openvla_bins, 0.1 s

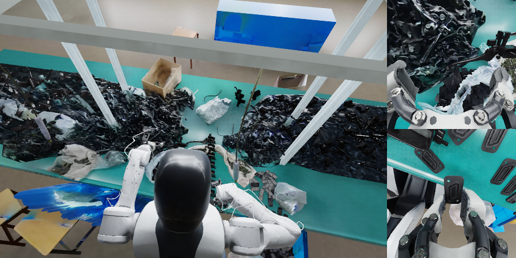R 174 470 1247, -2 57 82, 97 -17 14, 25. L -254 77 1319, 17 -32 93, 98 19 -12, 120. Camera 1362, 1 -56 -83

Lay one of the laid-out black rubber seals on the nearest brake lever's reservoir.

124 124 127 128 120 117 30 128 128 128 128 128 128 255
